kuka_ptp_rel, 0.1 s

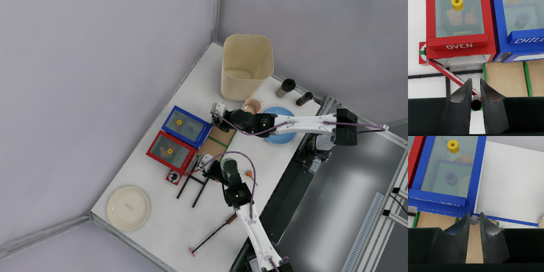R joints 24 106 76 0 8 5, 489 -111 154, 85 21 -49, 24 -97 0, 14. L joints -38 103 73 -7 -32 -22, 428 72 146, 86 1 -51, 1 -100 0, 12. Camera 405 95 986, 10 -15 -98, -84 -54 0

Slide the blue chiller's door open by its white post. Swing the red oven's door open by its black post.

R: PTP_REL {A1 -0.94, A2 -0.33, A3 -0.41, A4 -0.02, A5 0.30, A6 0.15}
R: GRIP(0.0)
L: PTP_REL {A1 0.93, A2 -3.62, A3 -4.45, A4 2.15, A5 3.01, A6 2.38}
L: GRIP(4.8)
